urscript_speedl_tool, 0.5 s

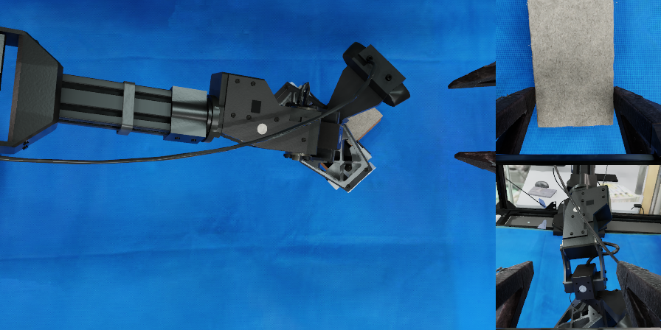R 203 485 159, -100 2 -2, -2 -4 100, 63. L 114 745 215, 28 93 23, 66 -1 -75, 57. Camera 776, 1 97 23, 100 -1 0

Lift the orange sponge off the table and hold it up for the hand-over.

speedl(in_tool([0.000, 0.000, 0.000, 0.00, 0.00, 0.00]), a=5) # right
rq_move(2) # right
speedl(in_tool([0.001, 0.000, 0.000, 0.00, 0.00, 0.00]), a=5) # left
rq_move(62) # left
